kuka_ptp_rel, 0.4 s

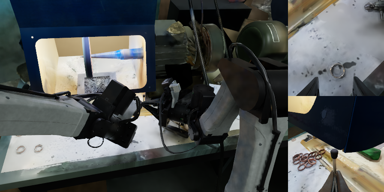R joints -2 113 31 68 -58 0, 378 -119 94, 54 83 -13, 80 -56 -21, 2. L joints -47 99 55 -11 -5 -7, 297 -42 60, 45 -35 -82, -61 -79 1, 40. Camera -78 -2 564, 72 -17 -68, -16 -98 7

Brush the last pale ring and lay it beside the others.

R: GRIP(0.0)
L: PTP_REL {A1 -0.11, A2 1.80, A3 -0.46, A4 2.41, A5 -0.03, A6 0.69}
L: GRIP(39.9)
